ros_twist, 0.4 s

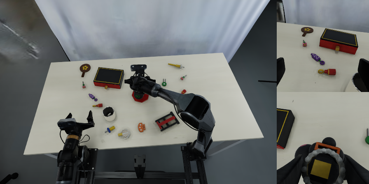R 372 -25 199, 64 -4 -76, -6 -100 0, 55. L 182 294 188, 97 0 -24, 3 -99 10, 100. Camera -161 4 934, 53 -2 -85, -5 -100 -1

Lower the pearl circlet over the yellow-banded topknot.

right_twist: {linear: {x: 0.001, y: 0.000, z: -0.023}, angular: {x: 0.00, y: 0.00, z: 0.00}}
right_gripper: {position: 0.043}
left_twist: {linear: {x: 0.000, y: 0.000, z: 0.000}, angular: {x: 0.00, y: 0.00, z: 0.00}}
left_gripper: {position: 0.100}
